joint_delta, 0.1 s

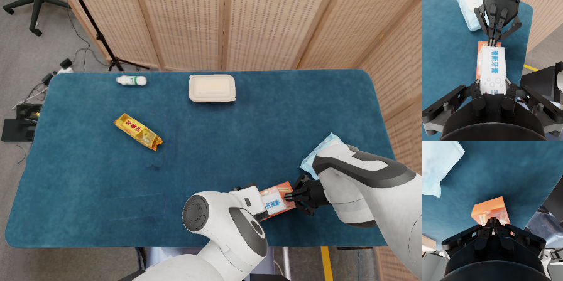R joints 14 7 -28 -154 53 138 -18, 355 -263 63, -1 51 -86, -100 -3 -1, 1. L joints -57 12 1 -142 -101 169 67, 310 -140 90, 11 -49 -87, -94 -34 8, 52. Camera 242 -20 848, 36 3 -93, 3 -100 -2

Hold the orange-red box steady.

R500506500502500503500499 L500528505515427491573460
